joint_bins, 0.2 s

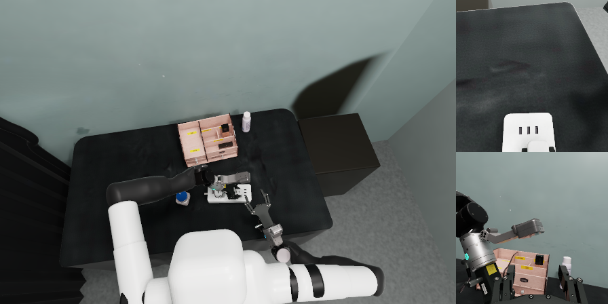R joints -12 60 -57 -113 -6 -44 -62, 324 -154 215, 88 33 34, 32 -94 8, 62. L joints -94 12 125 -83 -73 13 -24, 390 -97 66, -5 -57 -82, -100 9 0, 28. Camera 24 -38 1240, 45 -2 -89, -9 -100 -2

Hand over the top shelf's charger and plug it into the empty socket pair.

128 128 128 128 128 128 128 219 128 128 128 128 128 128 128 143
